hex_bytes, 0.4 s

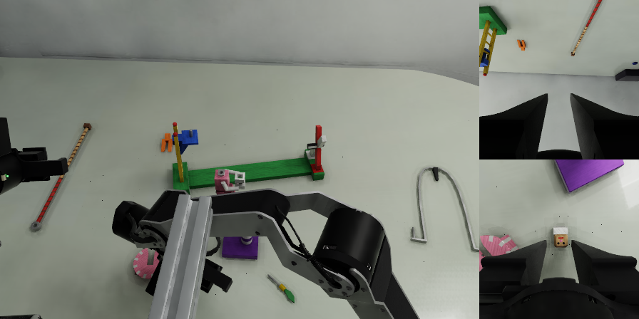R -81 680 313, 9 98 15, 87 0 -50, 34. L -330 449 409, -3 58 82, -100 1 -5, 28. Camera 708, 0 75 67, 100 0 0

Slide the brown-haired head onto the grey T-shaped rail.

7EA8008718077FE7F9A84800800800800800800AAE
